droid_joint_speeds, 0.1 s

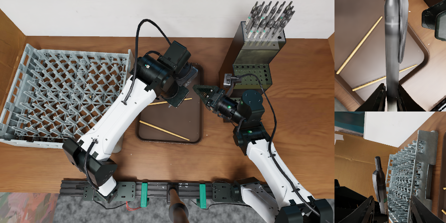R joints 13 68 35 21 -41 67, 328 -72 272, 59 79 -15, 13 -27 -95, 33. L joints -37 104 112 -79 7 3, 308 -3 266, 18 -27 -95, -67 -74 9, 10. Camera 24 19 906, 34 1 -94, 2 -100 -1

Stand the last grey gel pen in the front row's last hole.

[0.00, 0.00, 0.02, -0.03, 0.01, 0.00, 0.65, -0.15, 0.02, 0.00, 0.03, 0.01, 0.00, 1.00]
